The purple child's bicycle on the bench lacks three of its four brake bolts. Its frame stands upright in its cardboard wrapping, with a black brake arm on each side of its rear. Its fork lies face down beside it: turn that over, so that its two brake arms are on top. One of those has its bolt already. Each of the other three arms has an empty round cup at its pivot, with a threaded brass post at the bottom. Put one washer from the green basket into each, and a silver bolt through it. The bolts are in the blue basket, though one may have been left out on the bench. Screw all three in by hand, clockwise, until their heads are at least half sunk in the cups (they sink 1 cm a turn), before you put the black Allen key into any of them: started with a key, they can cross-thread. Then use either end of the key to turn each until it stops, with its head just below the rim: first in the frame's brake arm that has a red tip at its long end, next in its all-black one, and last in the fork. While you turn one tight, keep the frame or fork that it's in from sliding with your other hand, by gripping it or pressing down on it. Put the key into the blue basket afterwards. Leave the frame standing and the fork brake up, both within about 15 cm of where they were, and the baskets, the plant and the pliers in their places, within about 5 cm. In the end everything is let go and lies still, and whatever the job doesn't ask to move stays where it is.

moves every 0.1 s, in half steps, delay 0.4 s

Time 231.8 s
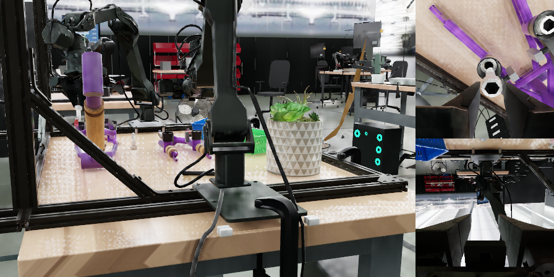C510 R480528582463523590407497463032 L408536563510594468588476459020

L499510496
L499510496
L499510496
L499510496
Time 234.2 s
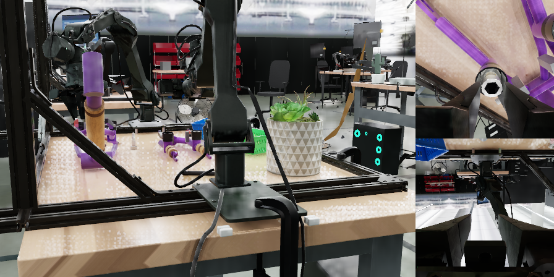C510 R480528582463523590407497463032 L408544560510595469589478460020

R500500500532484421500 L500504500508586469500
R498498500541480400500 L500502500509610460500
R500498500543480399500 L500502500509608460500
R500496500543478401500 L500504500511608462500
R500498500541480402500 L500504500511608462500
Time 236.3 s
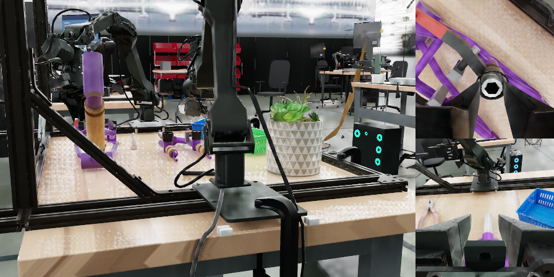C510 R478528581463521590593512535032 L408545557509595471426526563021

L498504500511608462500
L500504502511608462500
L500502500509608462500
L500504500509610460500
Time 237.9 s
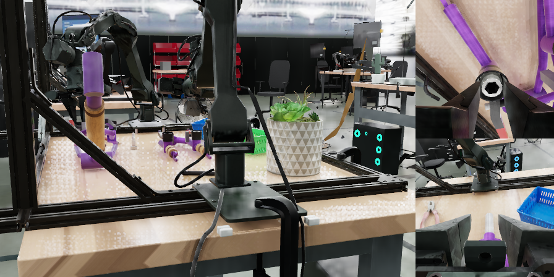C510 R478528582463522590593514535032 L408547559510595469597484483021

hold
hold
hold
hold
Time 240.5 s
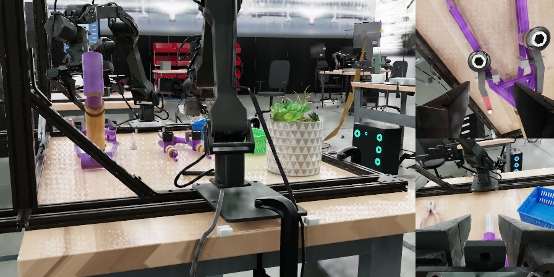C510 R478528582463522590593514535032 L412532562511596473599486492040

L579558572519426518500
L555544561516442514500
L532526540509464509500
L512510516503484504500
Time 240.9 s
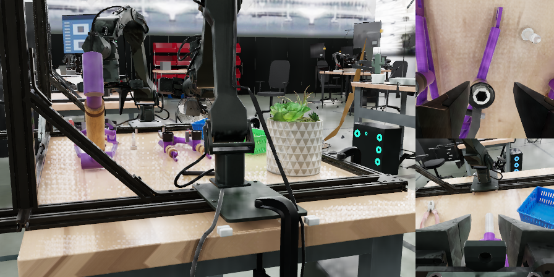C510 R478528582463522590593514535032 L432544573507599491591497542040

hold
hold
hold
hold
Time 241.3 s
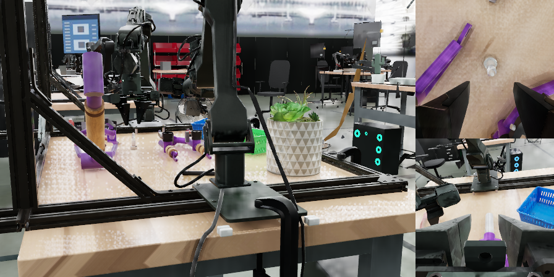C510 R478528582463522590593514535032 L441551583501600502570498572040

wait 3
L500510500
L498528500
L496536503
L498522500
L500506500
hold
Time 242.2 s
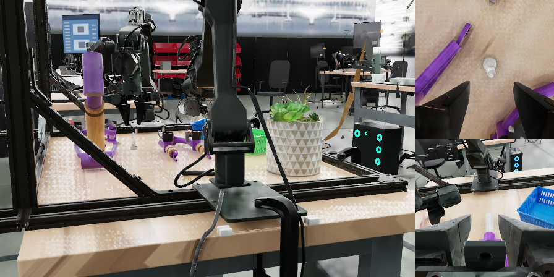C510 R478528582463522590593514535032 L441552583501600501570499572040

hold
hold
hold
hold
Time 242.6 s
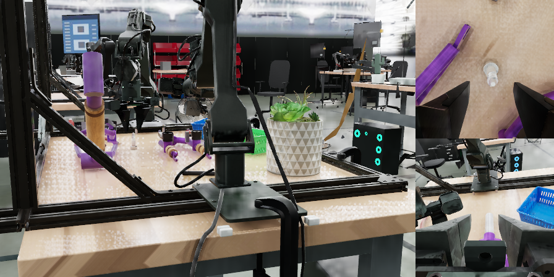C510 R478528582463522590593514535032 L441556583501600501570499572040

L502504500
L500508500
L500512500
L500512500
L500512500
L500510500
L500510500
L500510500
L500510500
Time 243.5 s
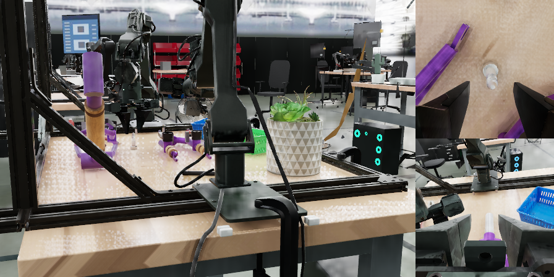C510 R478528582463522590593514535032 L441558583501600501570499572040

L500506500500502500460
L500502500500502500460
L500500500500500500473
L500502500502500500490
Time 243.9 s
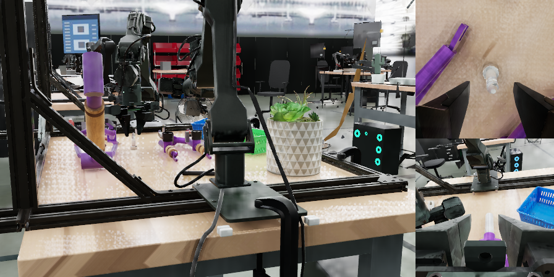C510 R478528582463522590593514535032 L441560583501600501570499572040

L500500498500500500490
L500500502500500500490
hold
hold
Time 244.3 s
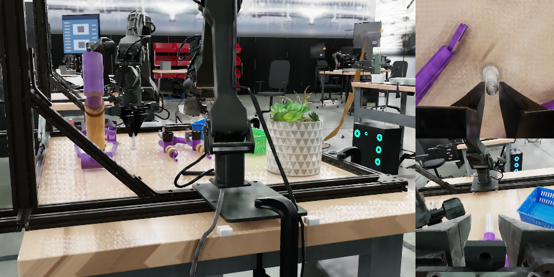C510 R478528582463522590593514535032 L441560583501600501570499572012

hold
hold
L500454500
L500406502
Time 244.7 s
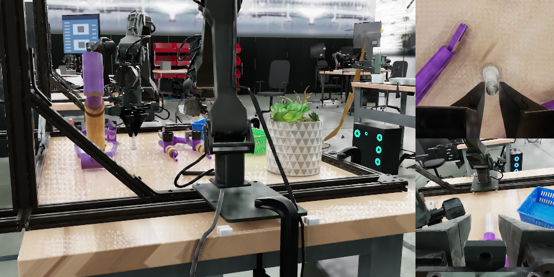C510 R478528582463522590593514535032 L441560583501600501570499572012

L498382502
L499386504
L500432502500456500490
L500476500500412502490
L500500500500386502490
L500498498498386502490
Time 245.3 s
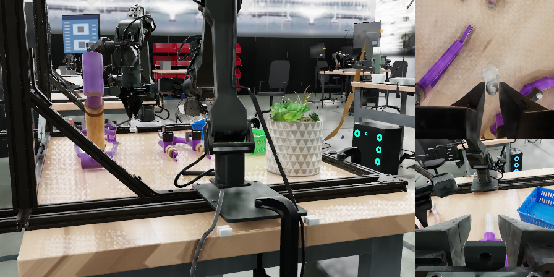C510 R478528582463522590593514535032 L441543583501600501570498572012

L500498498498388502490
L500500500501388504490
L500500500501388504490
L500500498500388502490
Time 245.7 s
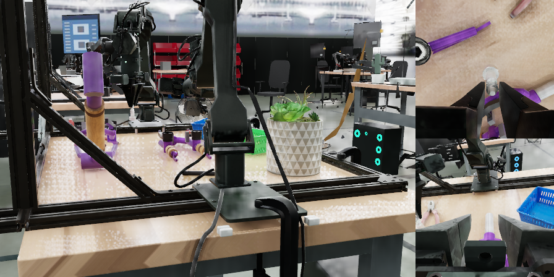C510 R478528582463522590593514535032 L441537583501600502519498598012

L500500498500388502490
L500498500498388502490
L500498500498388502490
L500500500500388502490
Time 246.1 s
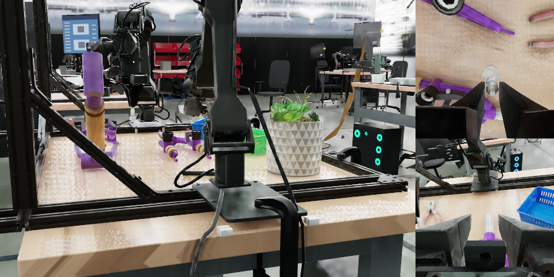C510 R478528582463522590593514535032 L441537582500600503444498583012

L500498498500386502490
L500500498498388502490
L500500500498388502490
L500500500499388504490
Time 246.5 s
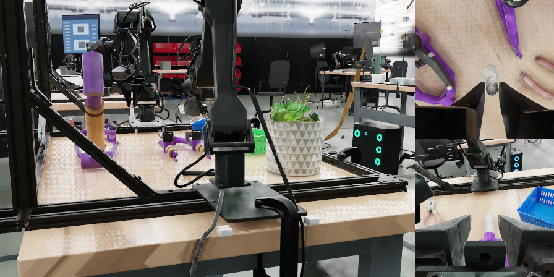C510 R478528582463522590593514535032 L442537582499600502401499510012

L498498500501388504490
L500498500500388502490
L500498500500388502490
L500500498498386502490
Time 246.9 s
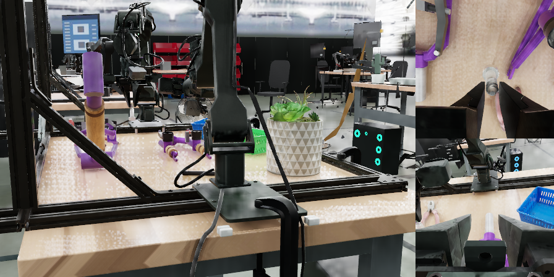C510 R478528582463522590593514535032 L443537582499600501422500437012

L498500498498388502490
L500500500498388502490
L500498500499388504490
L500500500501386504490
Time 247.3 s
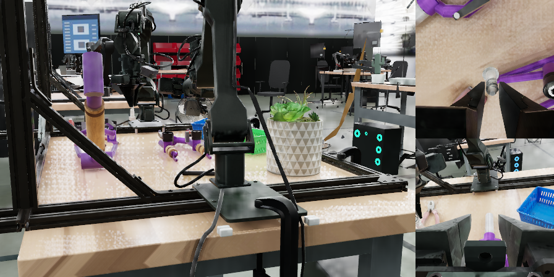C510 R478528582463522590593514535032 L443537583499600501479501402012

L500500498500432502490
L498500500500478500490
hold
hold
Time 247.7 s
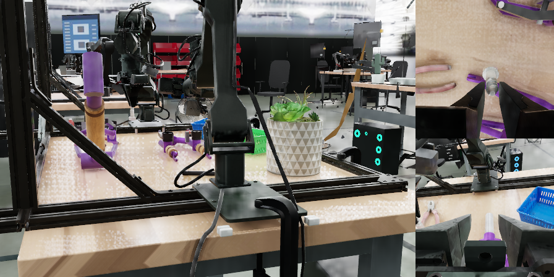C510 R478528582463522590593514535032 L443537584500600500554500416012

L516494498496488503490
L556480498491458507490
L603462502484422512490
L635448510476400517490
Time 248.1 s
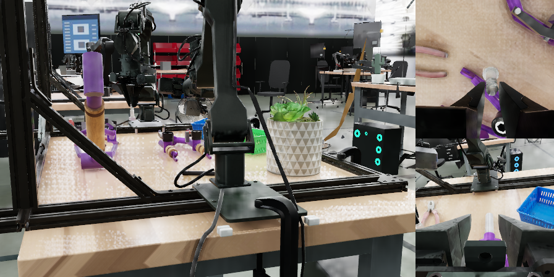C510 R478528582463522590593514535032 L443537584500600500570500428012

L642444521474396520490
L623452528478410517490
L580466523485440510490
L532484510493474505490
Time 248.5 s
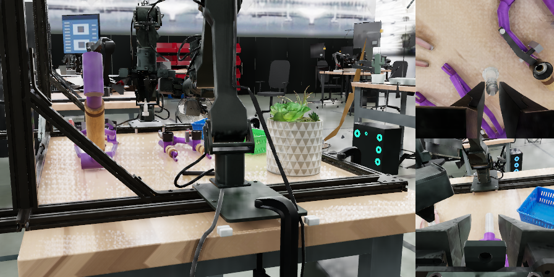C510 R478528582463522590593514535032 L456532584496600492591500458012

L504496501
hold
hold
hold
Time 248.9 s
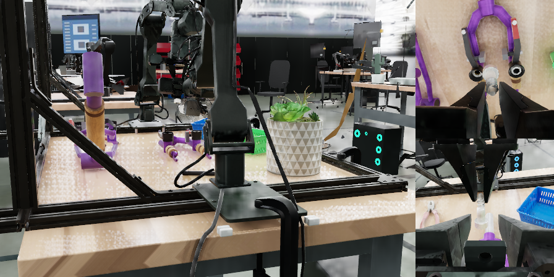C510 R478528582463522590593514535032 L477525589496597477599506511012

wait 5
L508496485
L521490459
L524492452
L514496472
L505500493
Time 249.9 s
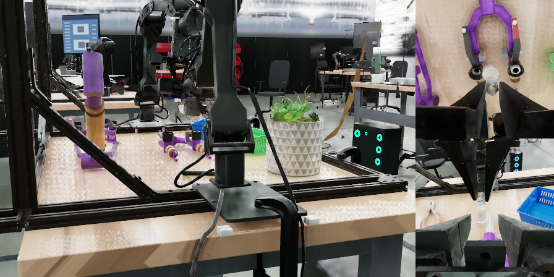C510 R478528582463522590593514535032 L477524588496597476599507512012

hold
hold
hold
hold
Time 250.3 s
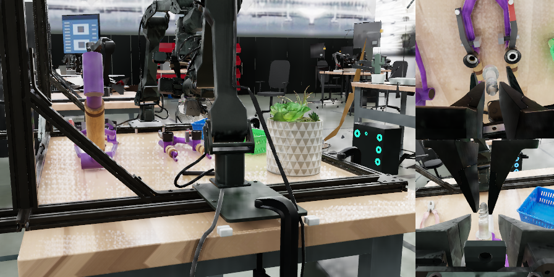C510 R478528582463522590593514535032 L480523582496597476599507511012

hold
R500500498502500500468
R500500500500500500468
R500502500500500500480
R498500500500500500490
R502502500500500500490
R500500500500500500490
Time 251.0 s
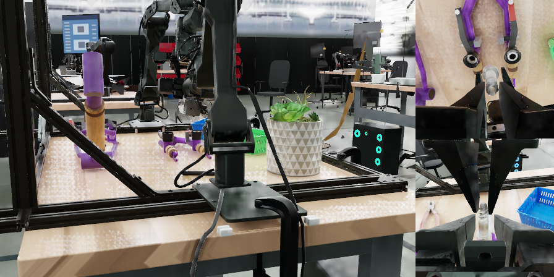C510 R478528581463521590593513535012 L480523582496597476599507512012

hold
hold
hold
hold
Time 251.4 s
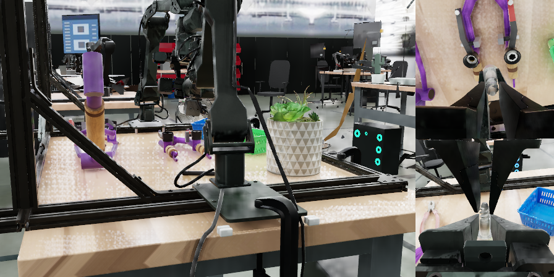C510 R478528582463521590593513535012 L480523582496597477599507512012

L498500498500500500522
L498500498500502500522
L500500500500500500518
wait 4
L501482506505498489500
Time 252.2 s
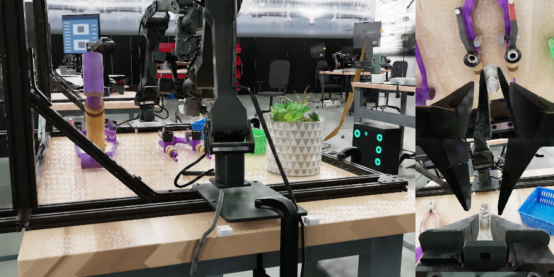C510 R478528582463521590593513535012 L480523581496597476599507511032

L503462510509496477500
L497458506505496481500
L488466504503498494500
L492482501
L498492500
hold
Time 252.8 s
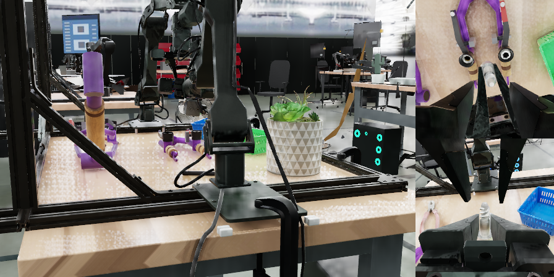C510 R478528582463521590593513535012 L480519582505598480599498512032

hold
hold
R500500500483508539490 L500500500498498500500
R500500500468516579490 L500500500498496502500
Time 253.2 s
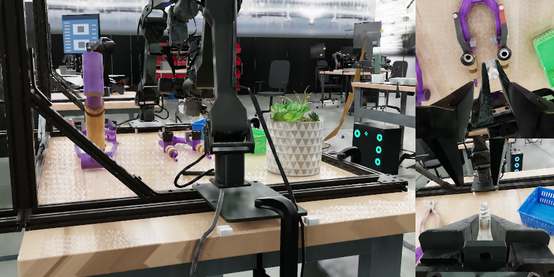C510 R478528582463521590593513535012 L479515583506598481599496513032

R500500500459520600490
R500500500459520600490
R500500500459520598490
R500500500459520598490
R500498500459520598490
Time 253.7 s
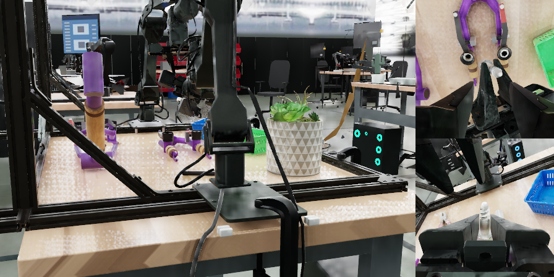C510 R478528582463521590585548523012 L479515583506598480599497514032

R500498500459520598490
R500496502459520600490
R498496500461520598490
R498496500459520598490
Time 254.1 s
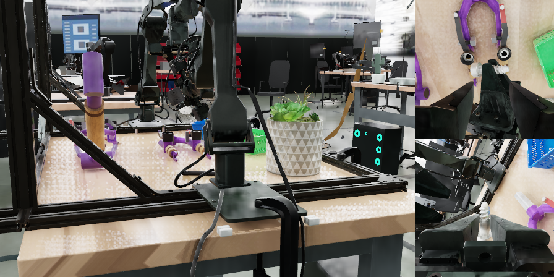C510 R478527582464522591536593492012 L479515583506598480599497515032

R500498502459520598490
R502498502459520600490
R502496502459522600490
R500498500459520598490
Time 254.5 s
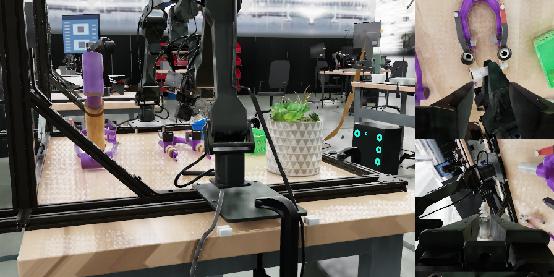C510 R479527582464523590467588465012 L479515583506598480599497515032

R500500500459520598490
R498498500476512560490
R500498500493504519490
hold
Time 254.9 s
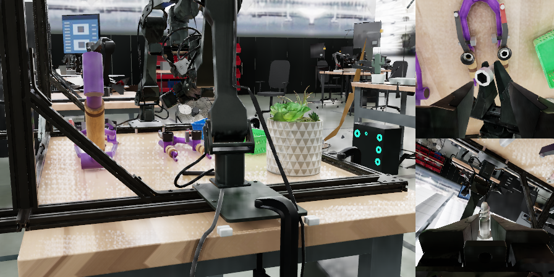C510 R480528582464524590412524458012 L479515583506598480599497515032

hold
hold
hold
L500510500
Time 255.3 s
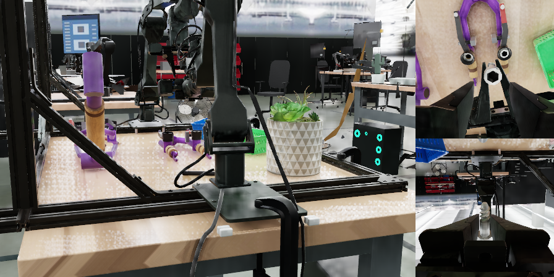C510 R480528582463524590407497463012 L479515583506598480599497515032

L504532497
L505536495
L504522497
hold
hold
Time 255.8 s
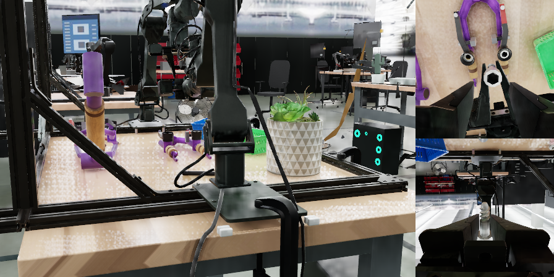C510 R480528582463524590407498463012 L479518583506598480599497515032

hold
hold
L500500500500498498468
L500500500500498498468
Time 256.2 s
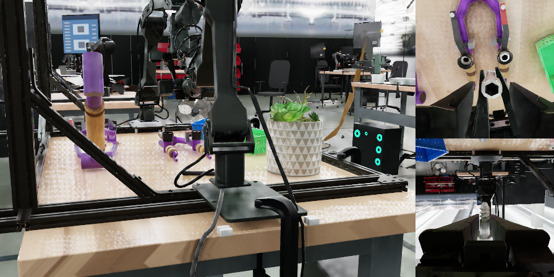C510 R480528582463524590407498463012 L479521582506598480599497515032

L500498500500500500481
L500500500500500500482
L500500500500500500482
L500500500500500500482
hold
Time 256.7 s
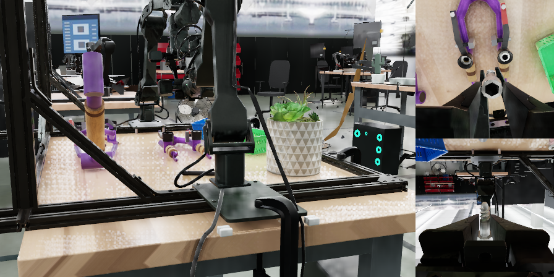C510 R480528582463524590407498463012 L479521582506598480599497515020

hold
hold
hold
R500500500500500500539
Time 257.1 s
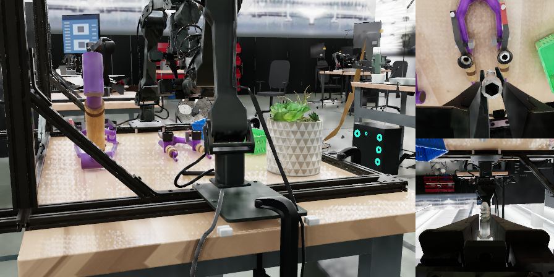C510 R480528582463524590407498463012 L479521582506598480599497515020

R500502500500500500539
R500500500500500500532
R498500500500500500512
hold
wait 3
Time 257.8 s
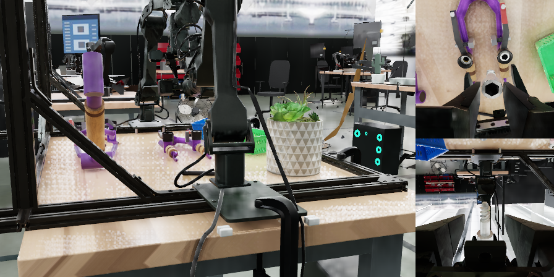C510 R480527582463524590407498463049 L479520582506598480599497515020

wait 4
L490472530
L478444558
L482458545
L494486515
hold
hold
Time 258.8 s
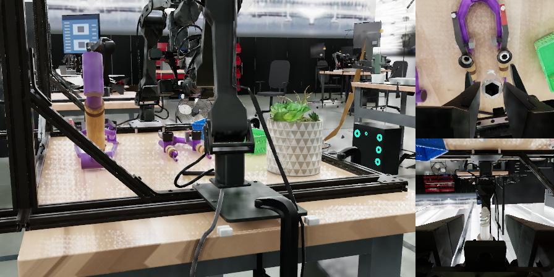C510 R480528582463524590407498463049 L478517585506598480599497516020

hold
hold
R509518491495500497500
R538560469487502492500
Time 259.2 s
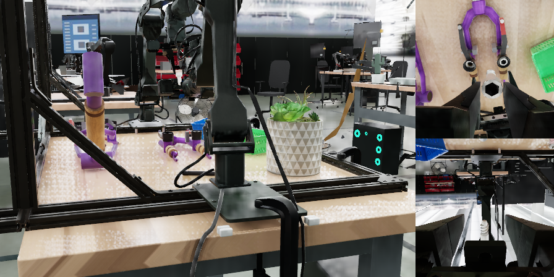C510 R480528582463524590407498463049 L477513589506598480599497516020

R568606434476502485500
R582634404469502482500
R576632389467500482500
R560610393470500488500
R536566426481500493500
R513528466492500497500
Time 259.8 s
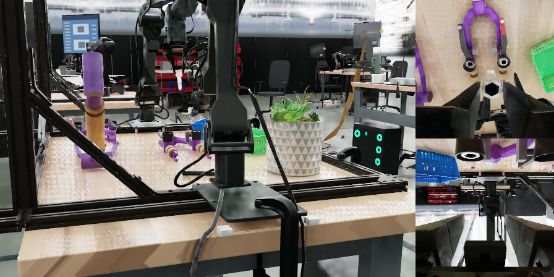C510 R489542573466536587407499464049 L477513589506598480599497516020

R501504494
hold
hold
hold
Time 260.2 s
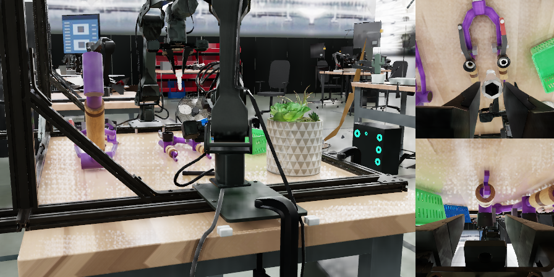C510 R499559555469553579407500464049 L477513589506598480599497516020

R495512511
R486536530
R485544534
R491526519
R499508504
hold
